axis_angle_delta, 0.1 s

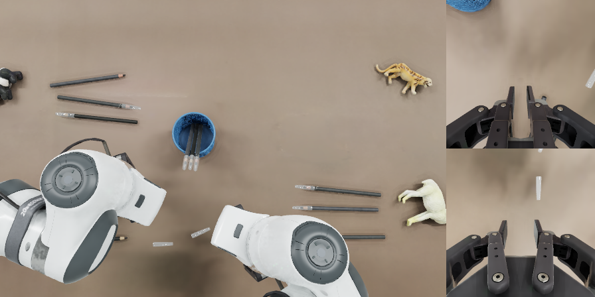R 350 -18 88, -7 25 -96, 93 38 3, 39. L 455 182 58, -1 -4 -100, -95 -30 2, 19. Camera 437 13 883, 12 -1 -99, -1 -100 1

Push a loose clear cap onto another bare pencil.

right position: 1.0 6.4 -2.7; rotation: 0.63 0.77 0.07 3.0; gripper: 4.0
left position: 5.6 5.9 0.5; rotation: -0.71 -0.36 -0.60 4.2; gripper: 1.9
